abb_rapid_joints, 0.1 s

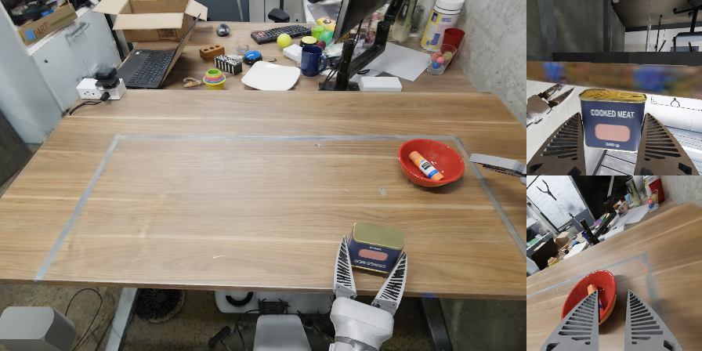R joints -38 -36 2 -95 72 -52 -8, 700 -266 90, 79 35 -50, 8 -87 -48, 46. L joints 73 24 33 -93 175 37 -18, 471 40 65, 94 -32 14, 33 94 -3, 105. Camera 145 244 632, 68 2 -73, 2 -100 -1
T_ROB_R: MoveAbsJ [-37.8,-36.2,2.1,-95.1,71.9,-51.7,-8.4], vmax, fine, tool0;
T_ROB_R: g_MoveTo 45.7;
T_ROB_L: MoveAbsJ [72.9,23.7,32.8,-93.3,174.9,37.0,-18.0], vmax, fine, tool0;
T_ROB_L: g_MoveTo 104.5;

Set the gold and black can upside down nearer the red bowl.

T_ROB_R: MoveAbsJ [-37.8,-36.3,2.1,-95.1,71.9,-51.8,-8.2], vmax, fine, tool0;
T_ROB_R: g_MoveTo 46.6;
T_ROB_L: MoveAbsJ [70.0,24.0,35.5,-88.1,174.9,41.0,-20.0], vmax, fine, tool0;
T_ROB_L: g_MoveTo 69.2;
